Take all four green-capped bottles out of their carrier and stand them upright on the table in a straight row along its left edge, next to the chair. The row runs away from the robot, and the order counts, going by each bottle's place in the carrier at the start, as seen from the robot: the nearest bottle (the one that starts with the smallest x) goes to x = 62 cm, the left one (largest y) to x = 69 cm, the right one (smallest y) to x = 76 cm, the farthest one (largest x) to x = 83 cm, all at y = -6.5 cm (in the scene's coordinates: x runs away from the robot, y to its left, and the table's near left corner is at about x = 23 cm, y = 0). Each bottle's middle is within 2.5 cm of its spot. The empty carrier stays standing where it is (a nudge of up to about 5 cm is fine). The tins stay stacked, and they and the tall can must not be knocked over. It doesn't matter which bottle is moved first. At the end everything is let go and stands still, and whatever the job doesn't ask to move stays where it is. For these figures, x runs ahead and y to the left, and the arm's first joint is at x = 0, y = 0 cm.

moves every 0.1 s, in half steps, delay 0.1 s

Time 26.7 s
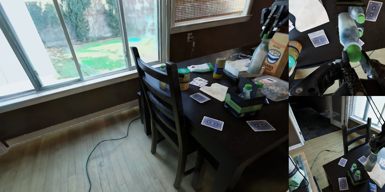C533 R619536399475597496516500401025e609450287

R497498508
R497498508
R499498508
R499498508
R499500508
R499500508
R499500508
R499500508
R499500508
R499500506
R498500504
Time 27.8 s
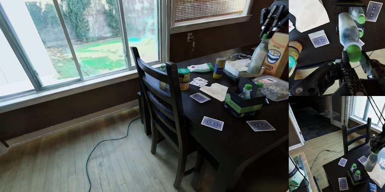C533 R619536400475597496516499401024e609450288

hold
hold
hold
hold
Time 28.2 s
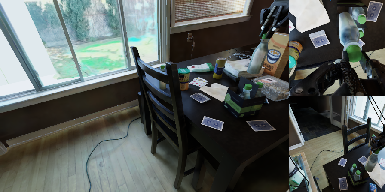C533 R619536400475597495516499401024e609450288

hold
hold
R478500506
R457500512
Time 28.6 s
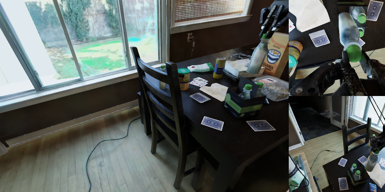C533 R619536401475597496515500401024e609450288

R431500520502506500490
R416500525502514500490
R406502530502522500490
R404502532504526500490
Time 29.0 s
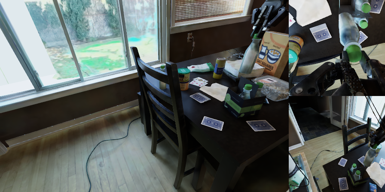C533 R610536402474596495513499401024e607450289

R404504532504528500490
R406506530504530500490
R408508528504530500490
R408508528504530500490
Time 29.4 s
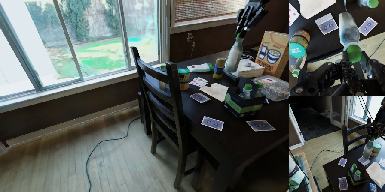C533 R595535407473596498500498400024e605450289

R408508528504530498490
R408508530504532498490
R408508532504532498490
R408506534504530498490
